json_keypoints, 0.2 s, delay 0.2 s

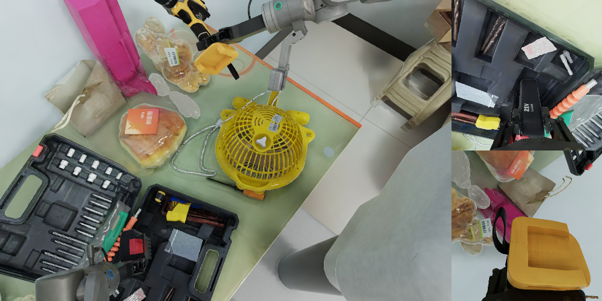R 511 -128 275, 68 55 -48, -14 74 65, 44. L 350 312 96, 14 -17 -98, 64 77 -4, 31. Camera 175 201 758, 27 -31 -91, -76 -65 0
{"right": {"points": [429.4, -194.6, 333.0, 515.5, -152.0, 254.3, 506.4, -104.6, 295.9]}, "left": {"points": [332.9, 331.8, 213.1, 366.3, 331.3, 95.0, 333.4, 291.9, 97.1]}}

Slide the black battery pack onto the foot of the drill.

{"right": {"points": [429.2, -194.6, 332.6, 512.2, -135.7, 268.3, 509.4, -120.8, 281.4]}, "left": {"points": [332.4, 332.0, 213.0, 355.6, 319.4, 95.6, 342.8, 304.0, 96.4]}}
